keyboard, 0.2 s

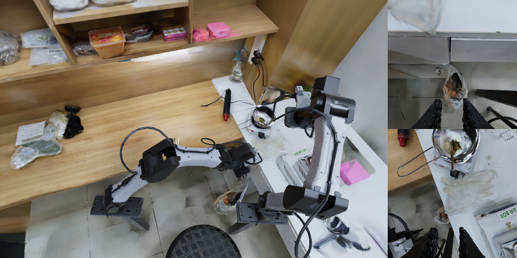R 371 595 431, 1 89 47, 100 3 -6, 20. L 262 864 358, 57 80 18, 31 -1 -95, 21. Camera 917, 2 84 55, 100 -3 0

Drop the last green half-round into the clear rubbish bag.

R> x1 L> a64 f9 w60 k5 q13 j5
